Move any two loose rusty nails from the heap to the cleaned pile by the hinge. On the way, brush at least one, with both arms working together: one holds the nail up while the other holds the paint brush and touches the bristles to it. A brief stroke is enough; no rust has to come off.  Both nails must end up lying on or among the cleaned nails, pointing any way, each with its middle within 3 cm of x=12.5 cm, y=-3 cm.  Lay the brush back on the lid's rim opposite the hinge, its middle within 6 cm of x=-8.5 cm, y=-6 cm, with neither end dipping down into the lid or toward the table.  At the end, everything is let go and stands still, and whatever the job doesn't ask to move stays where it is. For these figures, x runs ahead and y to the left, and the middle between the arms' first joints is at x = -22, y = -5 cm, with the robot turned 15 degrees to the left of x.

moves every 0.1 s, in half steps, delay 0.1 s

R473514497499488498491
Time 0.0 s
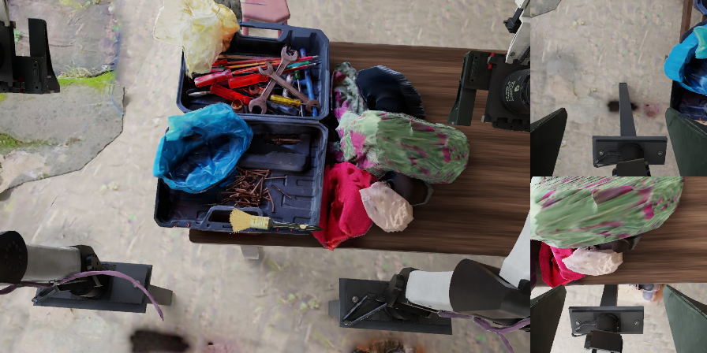C571 R586644325502589546599503490087 L408640337503585552600500494087

R447530491496478498491
R429538487496470498494
R424532483499468496490
R424530480502468496490
R424532480501468494494
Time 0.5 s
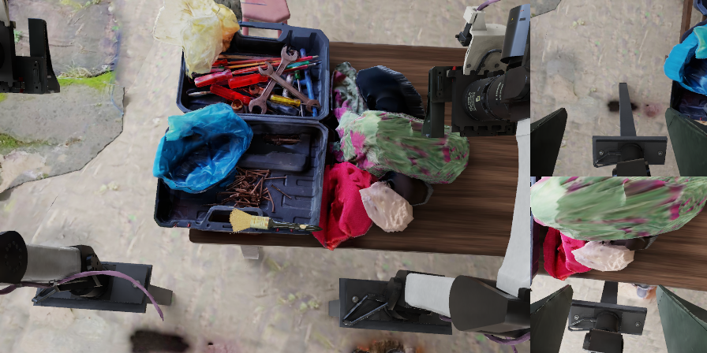C571 R574651324494591542600503507072 L408640337503585552600500494087

R427534481499468496490
R427534484499470496490
R430534484499470496494
R428536483499470496490
R428536483500470497490
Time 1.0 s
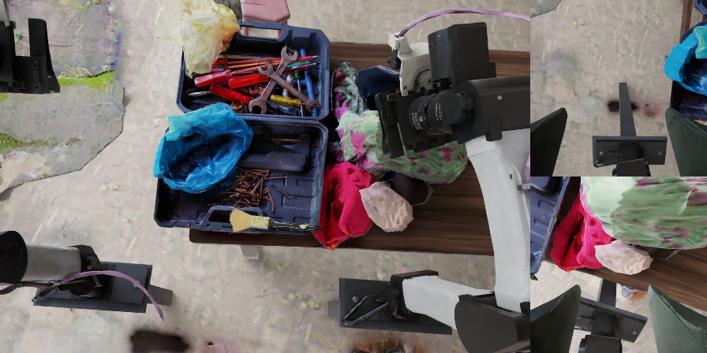C571 R557660321487592537595501532058 L408640337503585552600500494087

R428534483499472498494
R428534483499472498490
R427536484499472498490
R428542483498470497494
R428546485495470496490
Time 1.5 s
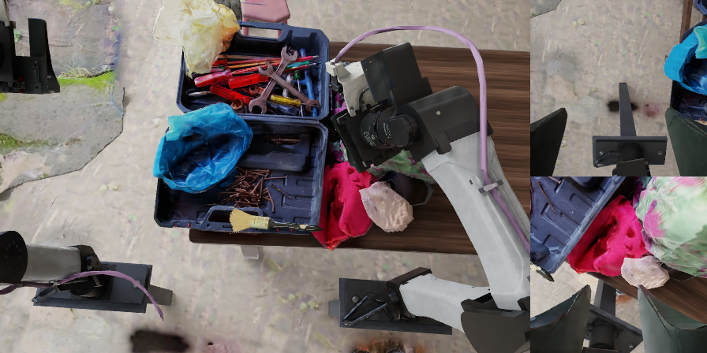C571 R541667318480593532585500553042 L408640337503585552600500494087

R428550485494470495490
R429548487494470495494
R430552484494468495489
R432554485494464495490
R445550485494466495494
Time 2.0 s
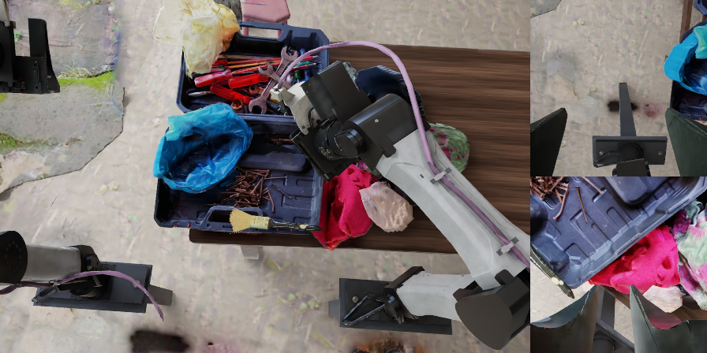C571 R526676316476594524572500570025 L408640337503585552600500494087

R452558488495474496500
R455568488496480498500
R457574484496484498500
R471554484495490496500
R483546487496494498500
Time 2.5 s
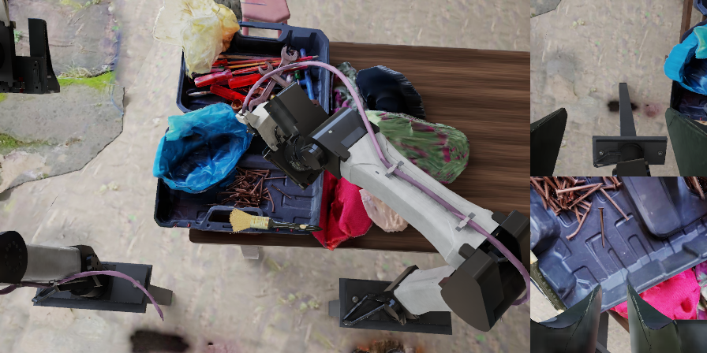C571 R516688315475595520561500579022 L408640337503585552600500494087

R488544494
R491548491
R493546487
R495538489
R494532492
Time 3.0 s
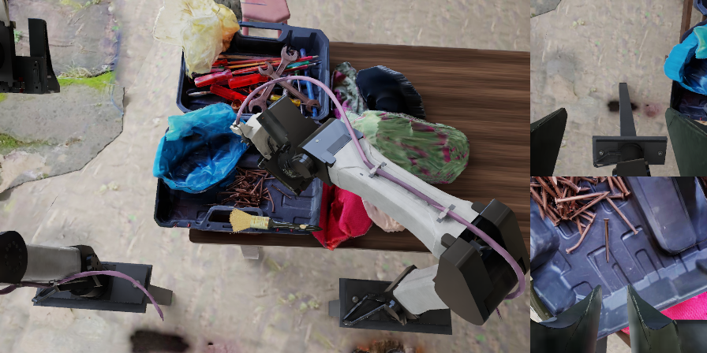C571 R514696315475595519560500580022 L408640337503585552600500494087

R494528492
R496528491
R496526491
R496526491
R496522491
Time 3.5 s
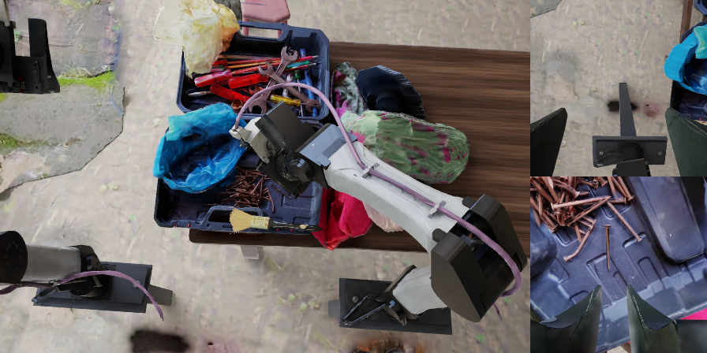C571 R513700315475595519560500580022 L408640337503585552600500494087

R497516492
R497512492
R497510492
R497510492
R497510492
R497510492
R497510492
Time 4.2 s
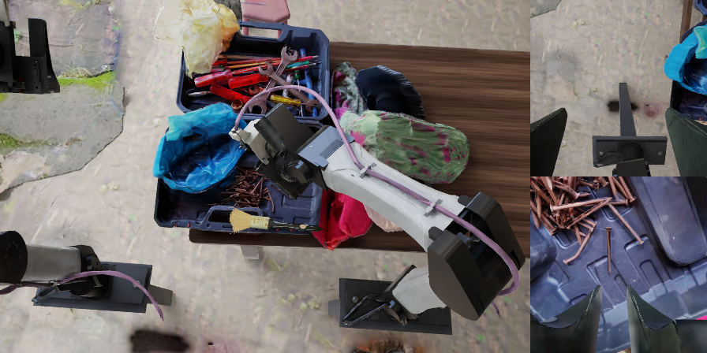C571 R513702315475595519560500580022 L408640337503585552600500494087

R498508494
R500504497
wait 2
R493520500
R486536501
R490546497
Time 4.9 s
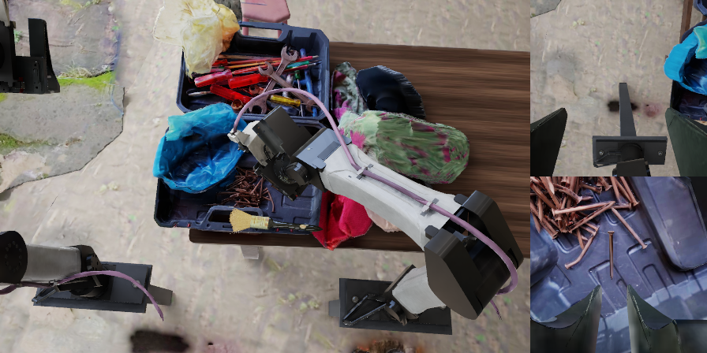C571 R512704315474595519560500580022 L408640337503585552600500494087

R500544493
R502536496
R502530496
R500522497
R502516496
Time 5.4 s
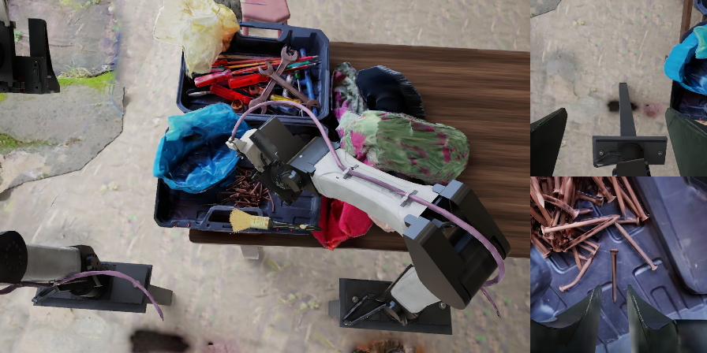C571 R511712314475595518560501580022 L408640337503585552600500494087

R500510497
R500510497
R502510496499500498479
R502510496499500498479
R504510492496500498492
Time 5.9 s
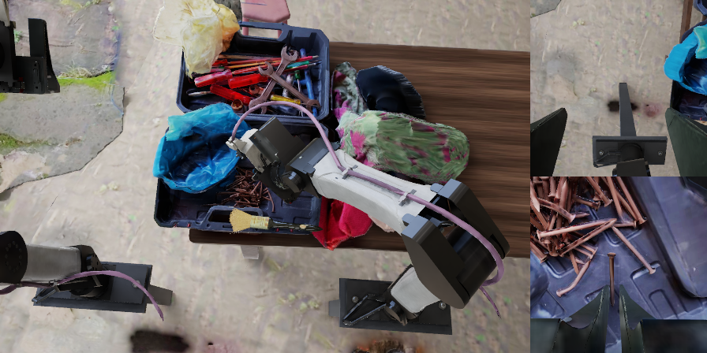C571 R511712315475595520560500580006 L408640337503585552600500494087

R504510492
R504510492
R504510492
R504472492
R504434492
R498398504
R483368527508498511499
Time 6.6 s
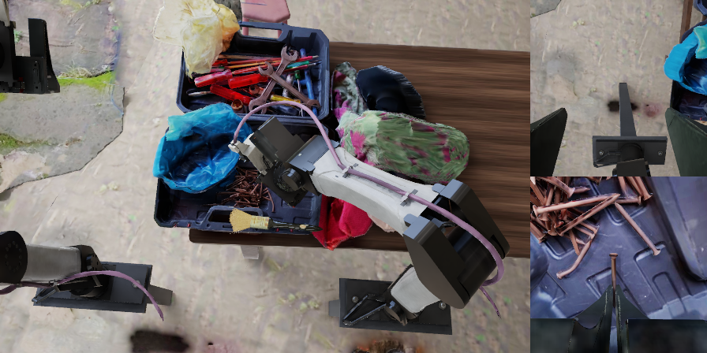C571 R514710311481597513560501580003 L408640337503585552600500494087

R481380563514488517499
R491406583513476518499
R503438579509474513499
R507468581506468508499
R507486581505462506499
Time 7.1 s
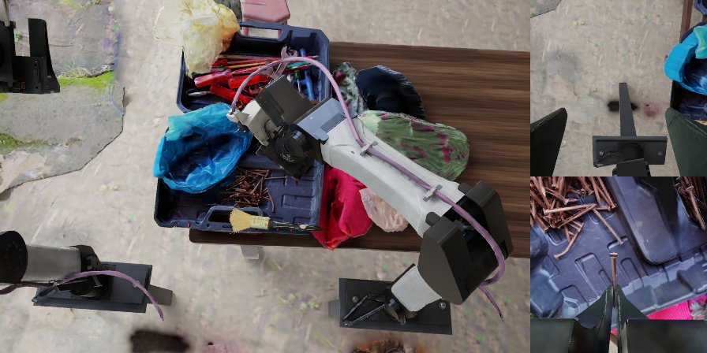C571 R514695322475596515555501584003 L408640337503585552600500494087

R511490591505460506499
R506484567505468506499
R502492568506468508499
R500498569506466508499
R503502566506470508499
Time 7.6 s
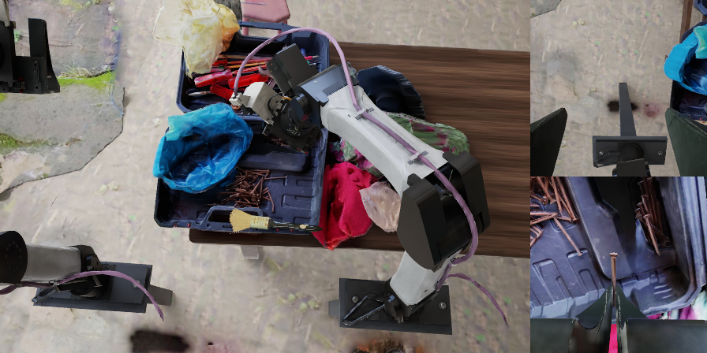C571 R516697335473596509539502592003 L408640337503585552600500494087

R501514549505478506499
R494516536506486508499
R490516534506490508499
R496506525505494506499
R498508518504496505499
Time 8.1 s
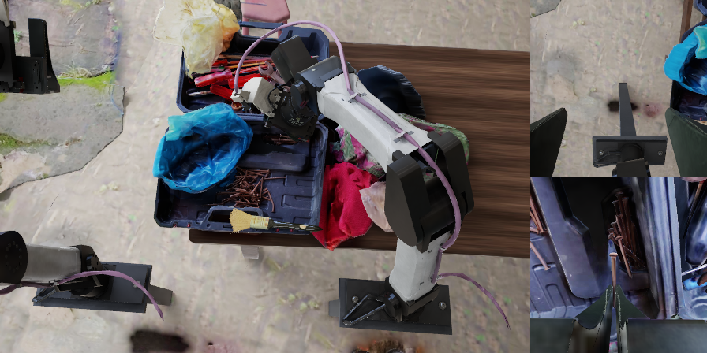C571 R516703342471595507530502595003 L408640337503585552600500494087

R497508517504498505499
R499514513
R502520506
R504520505
R504518505
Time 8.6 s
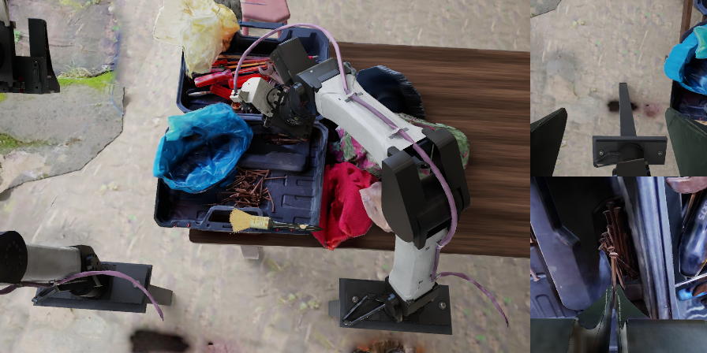C571 R515705344470595509530501595003 L408640337503585552600500494087

R502516506
R504512505
R504506505
R504502505
R504500505
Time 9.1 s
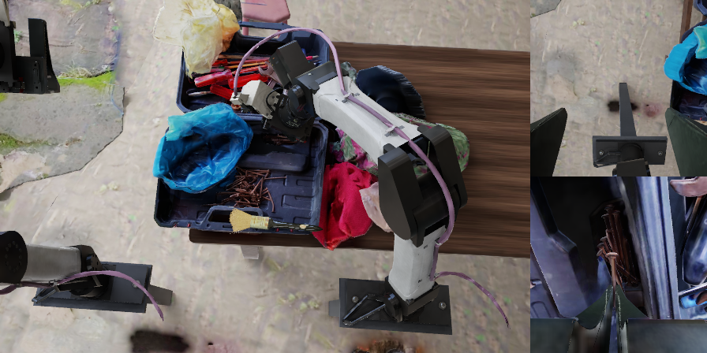C571 R515708344470595508530501595003 L408640337503585552600500494087

R504500505
R504500505
R504500505
R504500505
R504500505
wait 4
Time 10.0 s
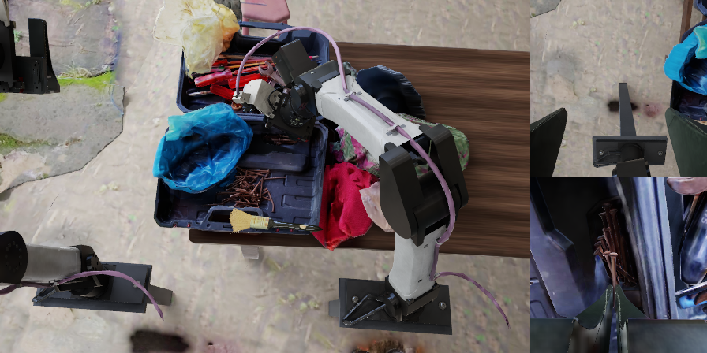C571 R516708345469595508529502596003 L408640337503585552600500494087

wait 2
R500504500
R500508500
R502508499500500500514
R502506496497500500511
R502504496497500500508
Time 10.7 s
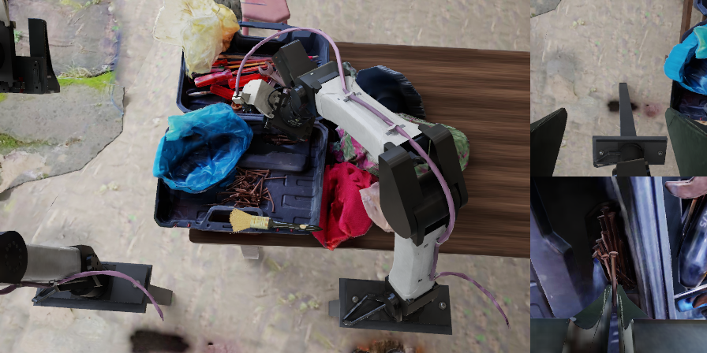C571 R515709345468594509529501596009 L408640337503585552600500494087

hold
hold
hold
R500470497 L525512497498512501493
R502440499 L547524493497522502493
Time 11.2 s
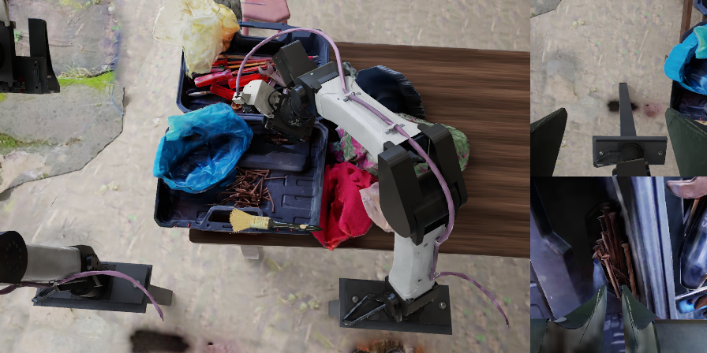C571 R516709345468595507529502596014 L408641338503586551600500494086

R496410508 L563530489498530504495
R488390518512500506500 L567524484501532504492
R488384511512500506500 L568520481504534505493
R492382503512500506500 L564520483504532505500
R489392478515498511500 L566524485502532506493
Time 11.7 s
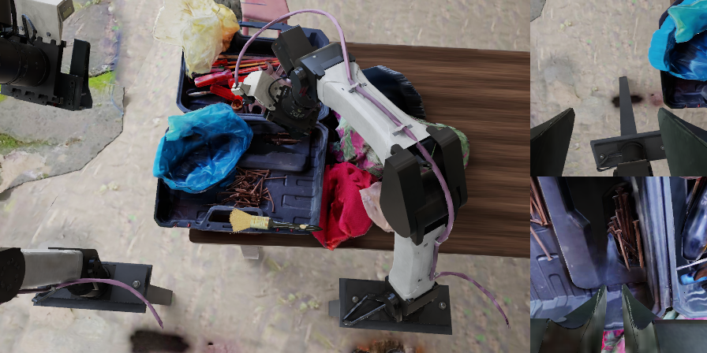C571 R517698343472596502529507595014 L422649336513588546596500473074

R489404454519494516500 L566528485500534507493
R493418431514494517500 L563526484500532507500
R489442417511492515500 L561524486502532506492
R486462409508492514500 L561524486501532504492
R488472405505492514500 L561524486501532504500
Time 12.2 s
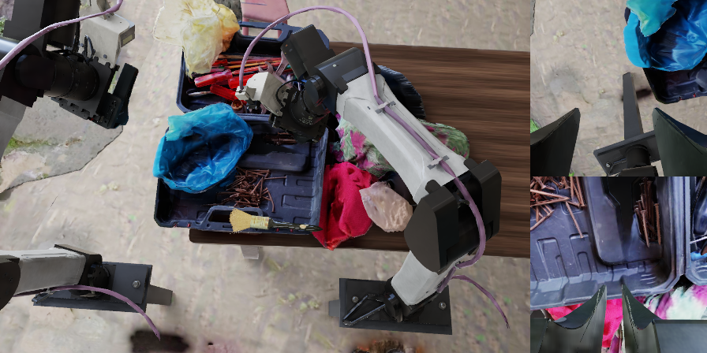C571 R518686333465594506526503597014 L437656334520589540587502451062

R490470404506494515506 L562526487501532504493
R489468407507494517506 L565530488501534504493
R490470404506494515500 L565534490497534507500
R491472405506494515500 L565538490496534508493
R491476405503496515500 L566540492495534506493
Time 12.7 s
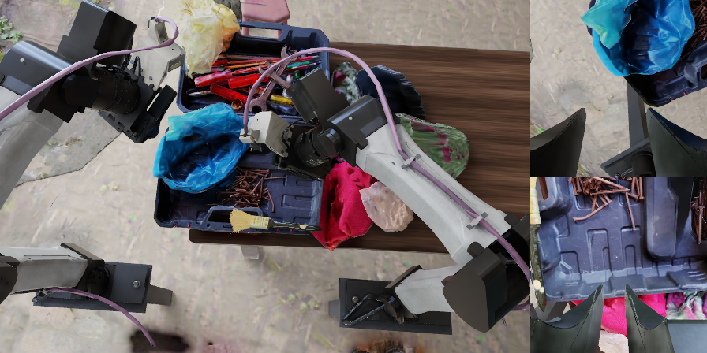C571 R517684314459591506519502598019 L451661331527590534573503432052

R492478407503496515500 L566540489496534505500
R490490411503498515505 L571540489496536505492
R491500415503498515505 L574542486496538505492
R492506427501500512500 L568538488496534505500
R490520455500502507500 L569538487494536505493
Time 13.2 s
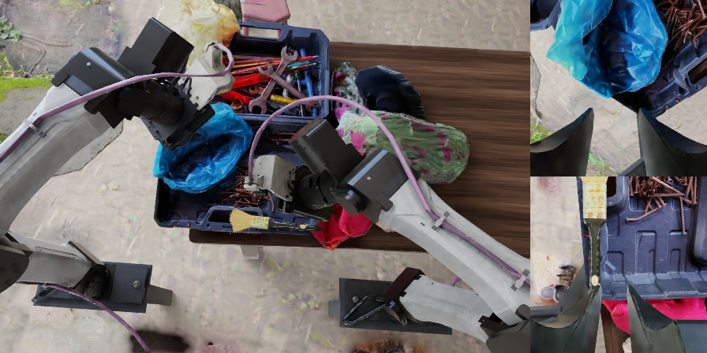C571 R516684297451587505513501599023 L465669329530592525555505417040

R489534481502504506500 L574538486495538504493
R493540493 L573532489496536501500
R497524492 L578526488496538498493
R498504494 L585522491498540497493
R496496495 L583514495498538494500
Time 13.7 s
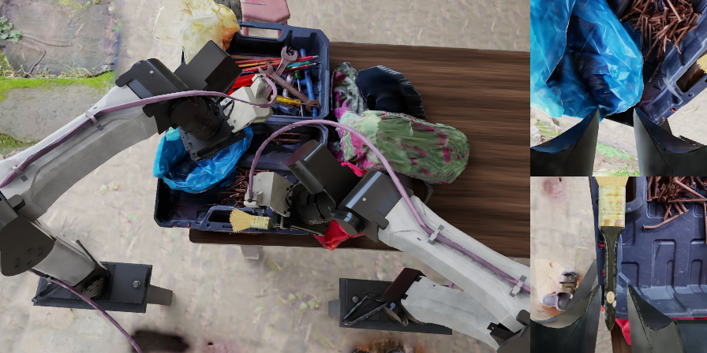C571 R514691293449586505513502599023 L477680326528595513535503406028

R498496497 L583518495498540494492
R498496497 L585522495498544494493
R498496497 L574516496498538494500
R498496497 L569526497500526493500
R498496497 L570534499502514489500
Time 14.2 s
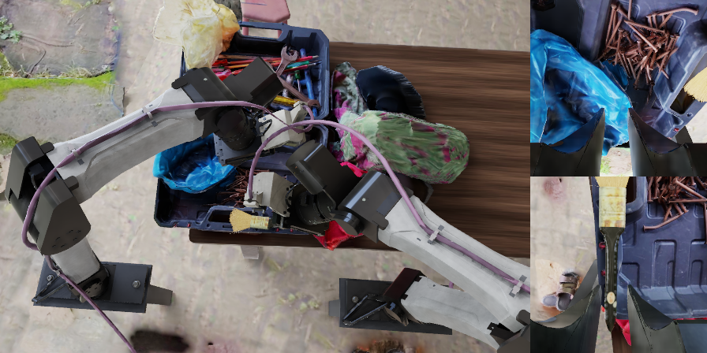C571 R514691293449586505514502599023 L490688324527596503512500401020

R500496497 L574542496501508492500
R502494499 L552538490496506495500
R500494500 L539540489
R500494500 L534534495
R500494500 L529536492
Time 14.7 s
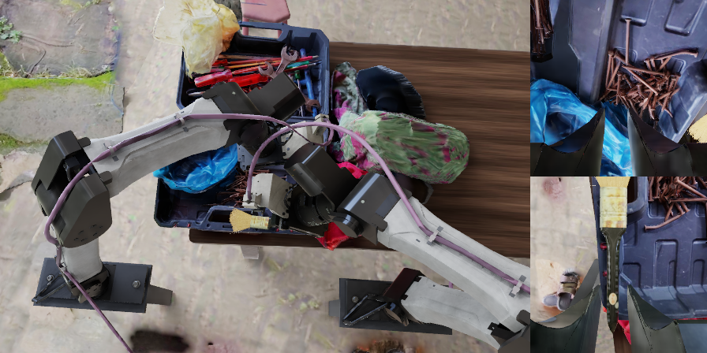C571 R514691293449586506514502599023 L500696325531595504506502400020

R500494500 L521542485494500502500
R500494500 L517540486494498502500
R500494500 L515532487
R500494500 L512528489
R500496500 L510526490
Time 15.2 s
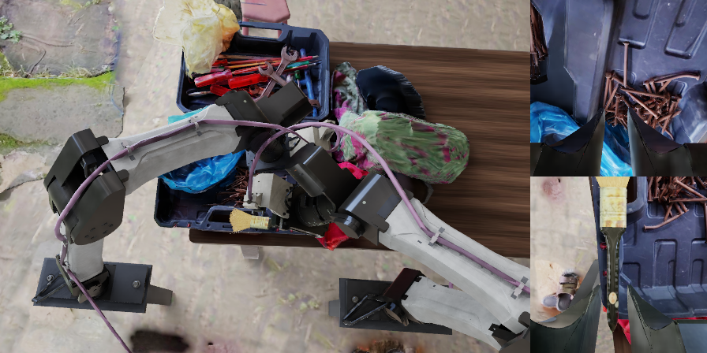C571 R514691293449586506515501599023 L504701324532595504506502400020

L510528490
L510528490
L507526490
L506520491
L504514492
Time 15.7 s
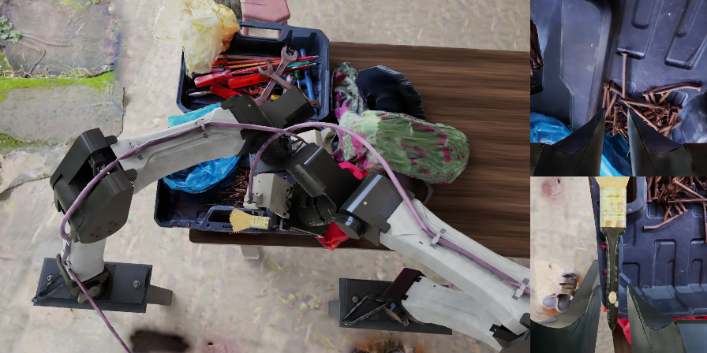C571 R514691293449586507515501599023 L505704324532595504507502400020

L504512492
L504512492
L504512492
L504512492
L504512492
L504512492
L503510493
L501506494
hold
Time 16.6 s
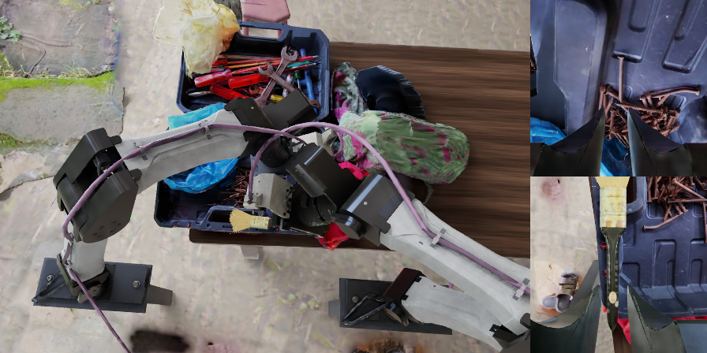C571 R514691293449586507514501599023 L505705323531595503507501400020

hold
hold
R500514497 L510514493500504500500
R504528495500504500500 L521528488500508500500
R505538494 L515536487498508501500
R506538495 L504538492497506502500
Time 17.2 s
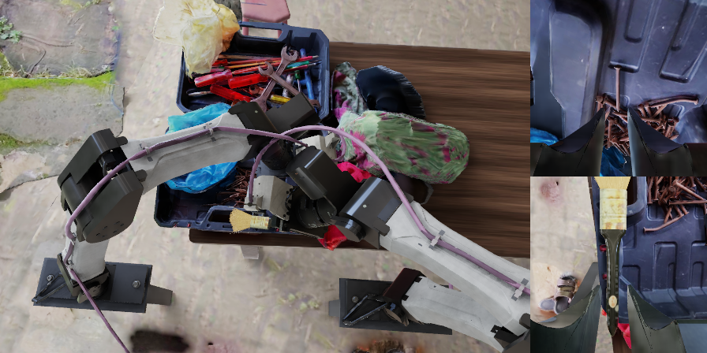C571 R514693293448585507515500599023 L508708322532595503505501400020

R503530498 L499530498
R503524498 L498526501
R503518498 L498520501
R502512499 L497516500
R503512498 L497514500
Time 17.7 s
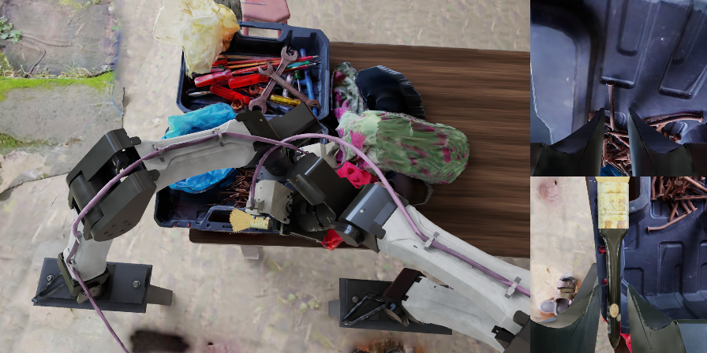C571 R514697292448585508516500599023 L508713321531595502505501400020

R503510498 L497514500
R503510498498500497478 L497514500498502501480
R503510498498500497478 L497514500498502501480
R503510498498500497490 L495514504501502502493
R503510498498500497490 L494514505
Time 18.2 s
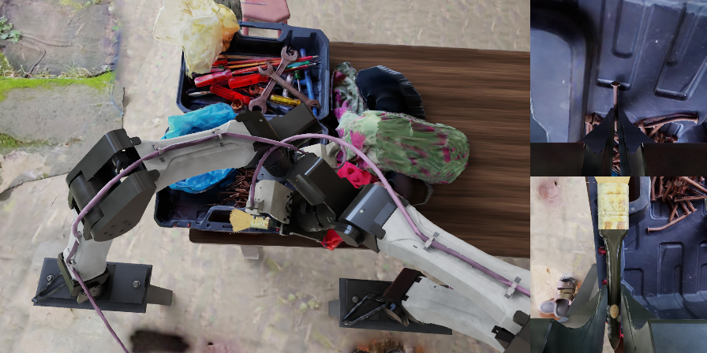C571 R514697292448585508516500599012 L509713321532595501504499400003

R503510498498500497490 L494514505
R503510498 L492514506
R503510498 L502502506
R503510498 L512488506
R503488498 L513458508
R503466498 L513426508
R501442502 L515398511504500495498
R495424506 L517384517507500490498
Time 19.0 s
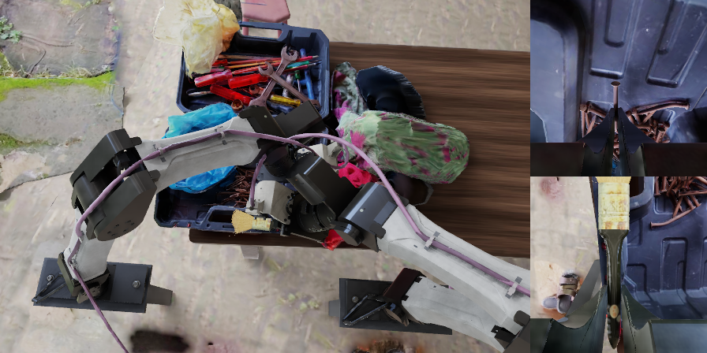C571 R516696291451587506516502599012 L507709319527596498504497400003

R488412514506500508490 L502386513509500479498
R485406521508500511490 L489388508511500467498
R495412523509504516490 L463392497510500456498
R505420528511508522490 L443406492507498448498
R518430532513514528490 L426422487503500449498
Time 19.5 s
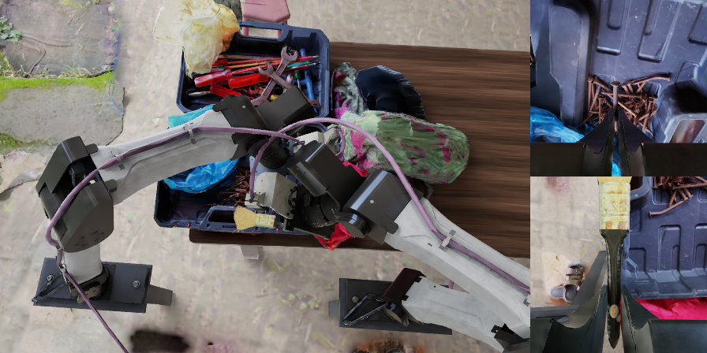C571 R517686291452588505518503598012 L505695319540592502505500400003

R521434532513514532490 L430434481501502453498
R514446522511508529490 L456448483500506466498
R511468519509506526490 L464460484503506466498
R510484517506504523490 L466470487503506466498
R509488513506504518490 L465474488502504472498
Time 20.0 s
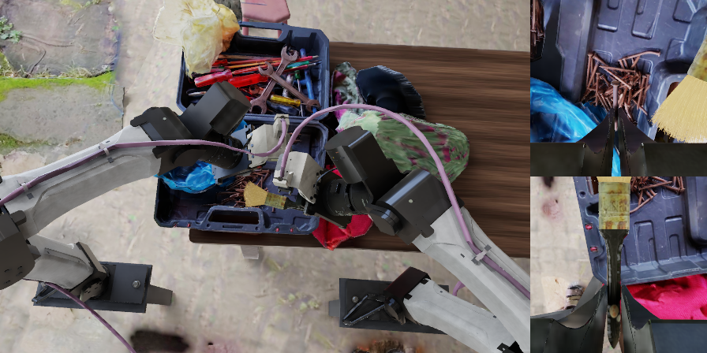C571 R521679296443581515527501596012 L495687317560580504507500400003

R500488510506500515490 L486480495502506479498
R493490507507496513490 L502490499502506486498
R493492507504496509490 L501500502503506490498
R495492506506496508490 L501502504503504493498
R493494507506498508490 L500502507504502495498
